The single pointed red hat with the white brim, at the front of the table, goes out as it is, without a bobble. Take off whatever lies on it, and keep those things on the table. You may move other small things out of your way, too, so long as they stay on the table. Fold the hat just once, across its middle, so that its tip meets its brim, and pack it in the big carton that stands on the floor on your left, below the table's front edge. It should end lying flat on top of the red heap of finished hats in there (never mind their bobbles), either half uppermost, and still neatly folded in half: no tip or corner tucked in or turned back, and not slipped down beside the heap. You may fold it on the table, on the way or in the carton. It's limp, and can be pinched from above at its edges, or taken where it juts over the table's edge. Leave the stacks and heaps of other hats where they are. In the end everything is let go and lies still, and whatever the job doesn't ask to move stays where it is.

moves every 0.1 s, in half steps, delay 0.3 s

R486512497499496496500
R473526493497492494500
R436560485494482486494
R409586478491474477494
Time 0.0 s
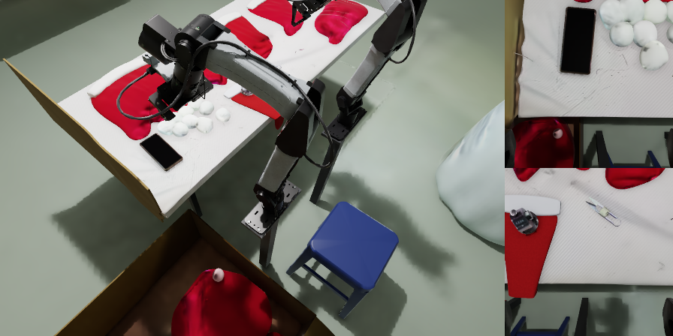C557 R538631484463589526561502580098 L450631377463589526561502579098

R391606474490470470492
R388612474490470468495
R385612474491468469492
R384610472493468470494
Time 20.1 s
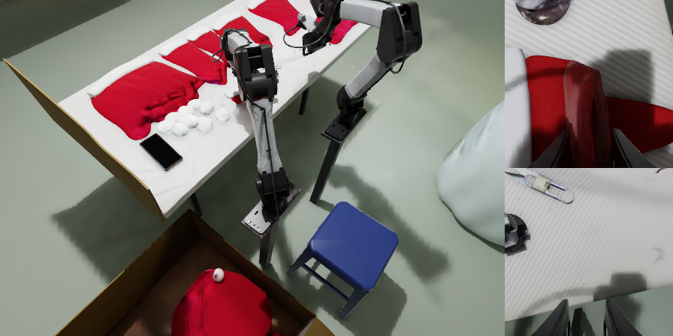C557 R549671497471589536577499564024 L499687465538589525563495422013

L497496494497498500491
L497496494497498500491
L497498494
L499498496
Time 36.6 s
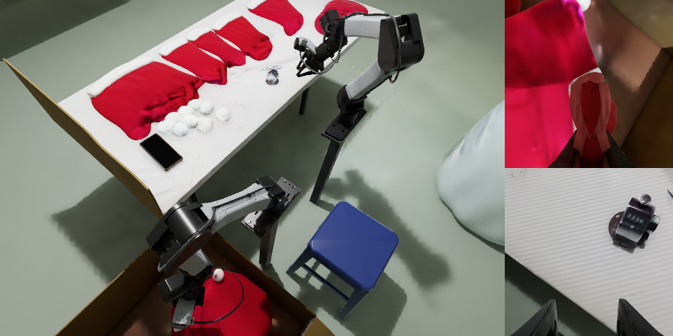C557 R540679476433575503506501600040 L443763275473587458404473506012

L517510500500500506500
L530520498501500513500
L562538505506502520500
L586556518511506523500
L593560525514510531500
L588556531516514538500
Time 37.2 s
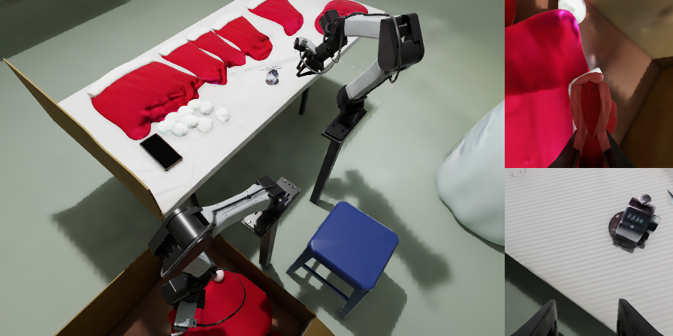C557 R540679476433575503506501600040 L445764271467581452407464504012

L577548531516518547500
L568544534514520551500
L555544532512522551500
L541538529507524549500
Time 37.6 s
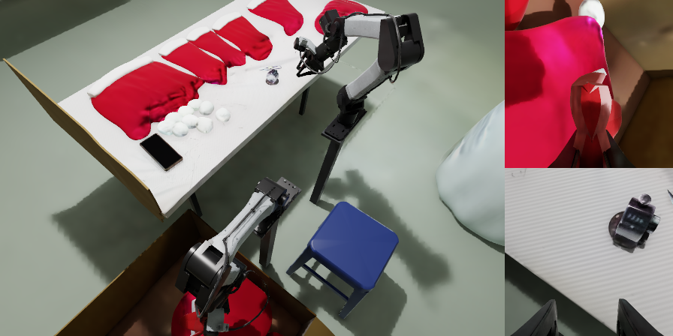C557 R540679476433575503506501600040 L461772269455575451414449500012

L523524525503524545500
L514514523500524540500
L496500518497522528500
L486492520499520518500
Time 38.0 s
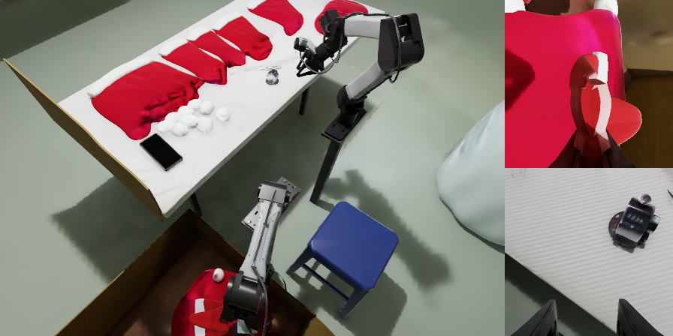C557 R540679476433575503506501600040 L476783270438564455430429496012

L480486520499516510500
L483490520500514508500
L486492517500512506500
L486492517500510506500
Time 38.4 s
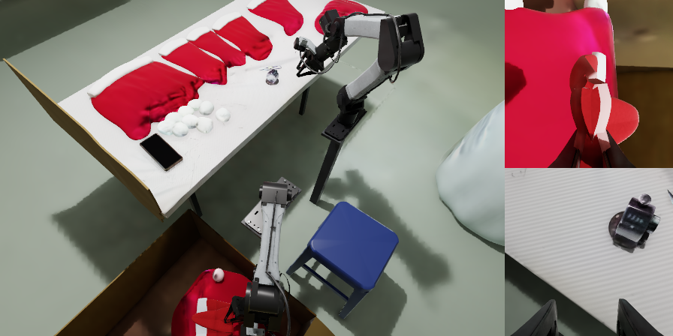C557 R540679476433575503506501600040 L477784270430557457437422500012

L490494513501508504500
L494496511
L497498509
L499498504
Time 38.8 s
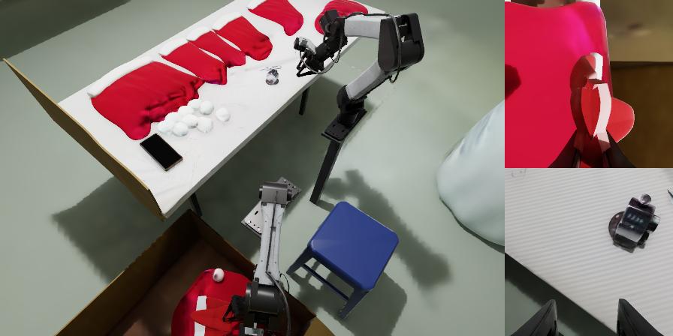C557 R540679476433575503506501600040 L476783271427555459439421502012

hold
hold
hold
hold
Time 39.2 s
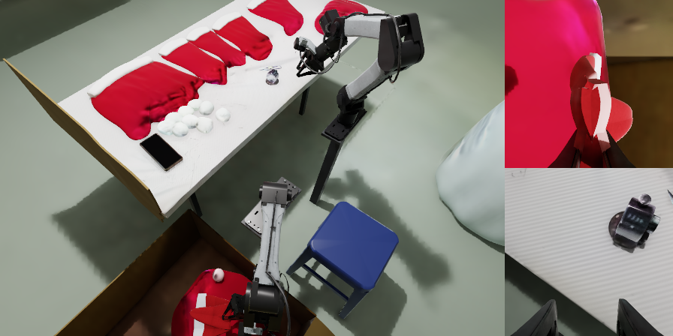C557 R540679476433575503506501600040 L475783272426555461440420503012

hold
L510512496500498497500
L521526496499500496500
L530536493497500494500
L535542493496500493500
L524530496494500494500
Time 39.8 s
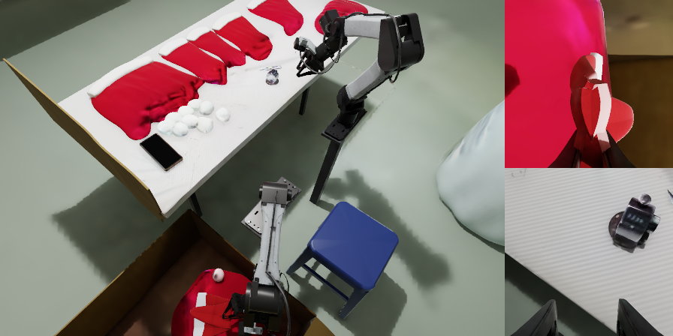C557 R540679476433575503506501600040 L476784273426556462439420501012

L511516497493502496500
L504508499494502497540
L504508499496500499540
L504508499497500500524
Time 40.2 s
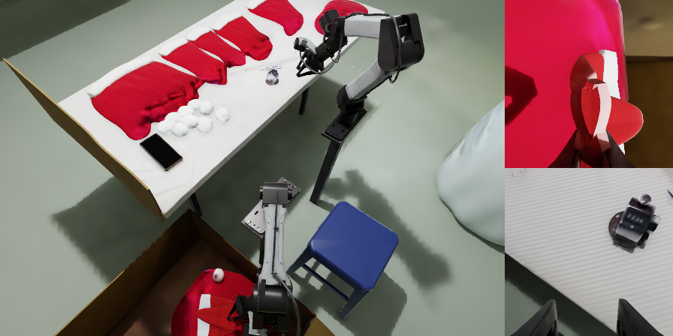C557 R540679476433575503506501600040 L480789272428558461437422501012

L504506499497498500505
L503504500
hold
hold
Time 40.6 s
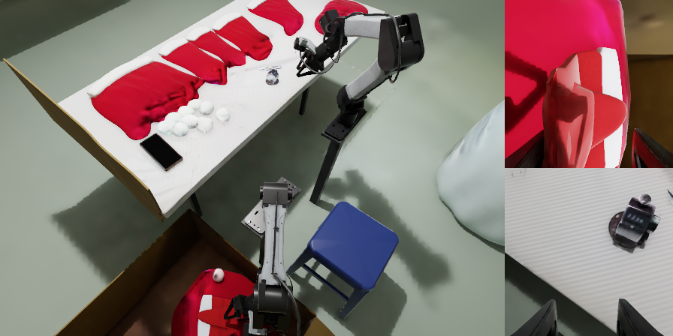C557 R540679476433575503506501600040 L480790273428558461437423502056

L501500496
hold
hold
hold
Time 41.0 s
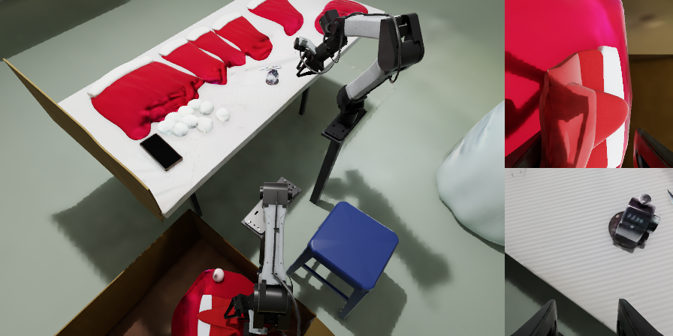C557 R540679476433575503506501600040 L480790273428557461437423503056

hold
L511498500501500484500
L523496497501500470500
L545490491495500439500
L562478469484504417500
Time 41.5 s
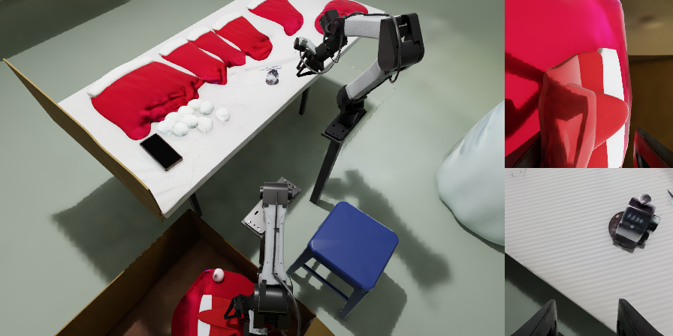C557 R540679476433575503506501600040 L481790273428558461436423503056

L554444457480504421500
L541418459481506434500
L525378472487502451500
L513350476488502460500
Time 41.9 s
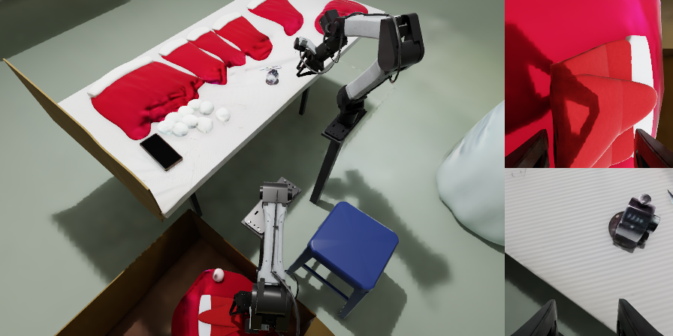C557 R540679476433575503506501600040 L487789275446575462419441500056

L504336476490502468500
L500336475489500472500
L500370477489500477500
L501404482490498482500
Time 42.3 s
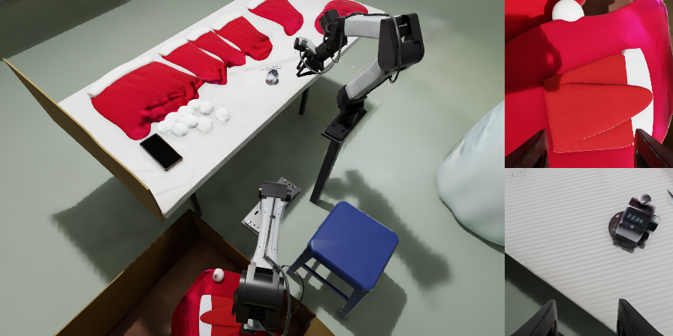C557 R540679476433575503506501600040 L490770274464585462407462503056

L504450490493498487500
L504474496494498492500
L503488500497498494500
L500488497
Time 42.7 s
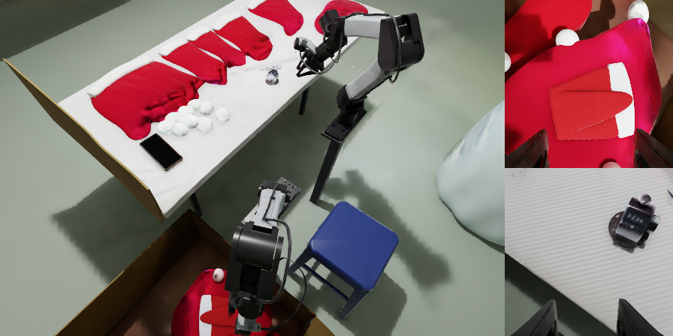C557 R540679476433575503506501600040 L489750271472587459404472506056

L499486496
L499486496
L497488494
L497492494
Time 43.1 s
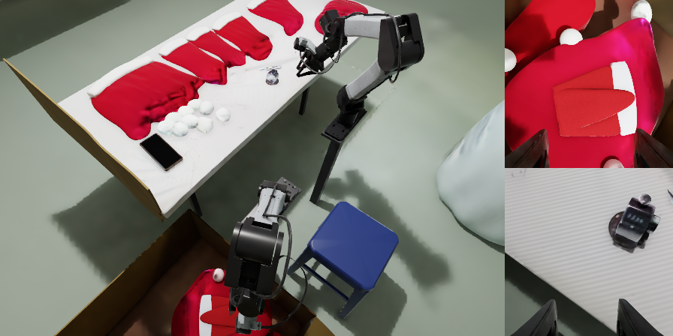C557 R540679476433575503506501600040 L490749272474587459404473505056

L499496499
hold
hold
hold
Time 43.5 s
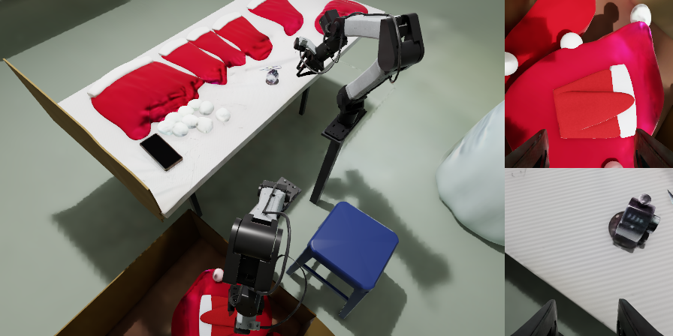C557 R540679476433575503506501600040 L490748271475587458403474505056

hold
hold
hold
hold
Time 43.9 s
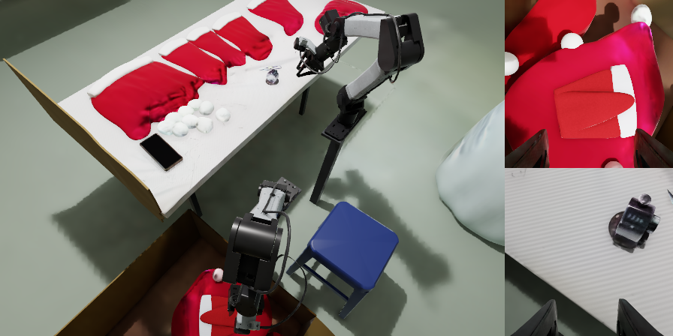C557 R540679476433575503506501600040 L490748271475587458403475505056

hold
hold
hold
hold
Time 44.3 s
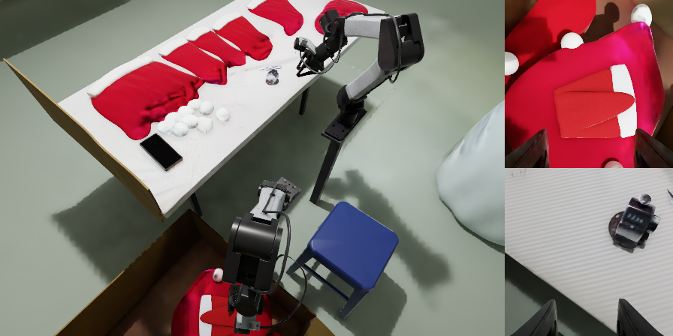C557 R540679476433575503506501600040 L490748271475587458403475505056

hold
hold
hold
hold
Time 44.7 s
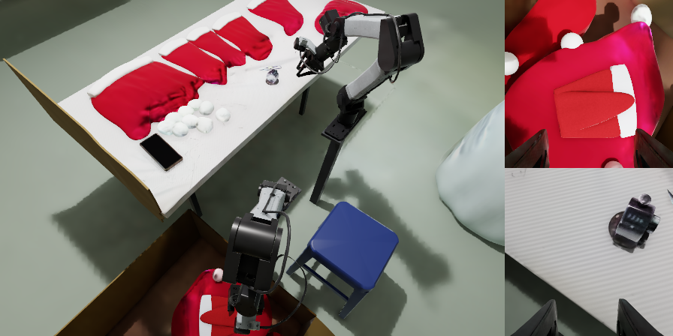C557 R540679476433575503506501600040 L490748271475587458403475505056

done
